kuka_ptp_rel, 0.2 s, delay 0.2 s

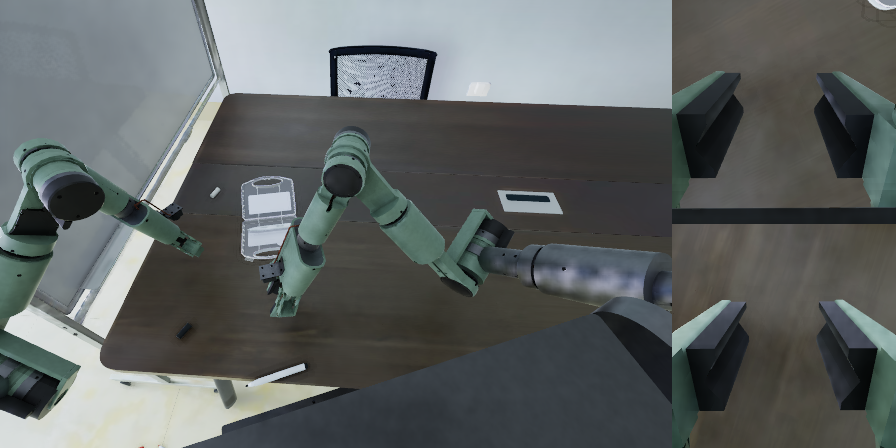R joints 138 -100 -110 -96 39 114 -26, 396 23 81, 1 40 -92, 100 -3 0, 35. L joints 43 91 -63 -99 -31 114 -13, 576 186 84, 20 -20 -96, -72 -69 -1, 37. Torso joints 552. Base. Head -17 53. Camera 107 -16 677, 58 -17 -79, -28 -96 0

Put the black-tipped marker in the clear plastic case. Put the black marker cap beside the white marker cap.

R: PTP_REL {A1 -1.71, A2 -1.55, A3 -3.92, A4 -4.00, A5 -0.17, A6 0.71, A7 3.74}
R: GRIP(37.5)
L: PTP_REL {A1 4.43, A2 0.49, A3 1.43, A4 -8.51, A5 0.38, A6 4.55, A7 -2.31}
L: GRIP(38.4)
